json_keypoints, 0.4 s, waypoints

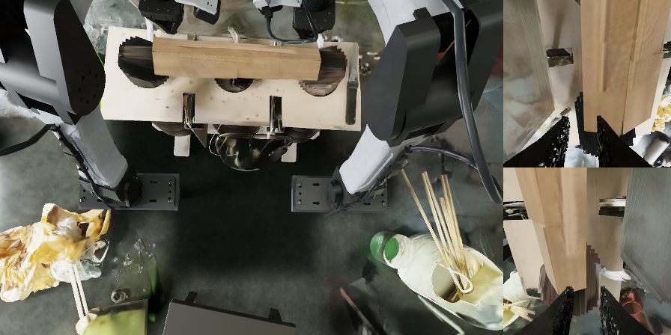R 310 -133 575, -11 -3 -99, 99 -5 -11, 24. L 322 127 566, -15 5 -99, -99 7 16, 24. Camera -9 -17 1144, 9 -3 -100, 1 -100 3
{"right": {"points": [324.0, -129.3, 694.3, 288.5, -131.7, 577.6, 332.1, -134.0, 572.7]}, "left": {"points": [339.9, 121.2, 684.2, 299.9, 128.9, 569.2, 343.5, 125.9, 562.3]}}

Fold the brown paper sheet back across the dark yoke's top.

{"right": {"points": [328.3, -129.1, 679.2, 283.9, -129.0, 565.6, 326.7, -130.6, 557.3]}, "left": {"points": [343.7, 124.6, 677.1, 299.4, 128.0, 563.4, 342.6, 126.0, 555.1]}}
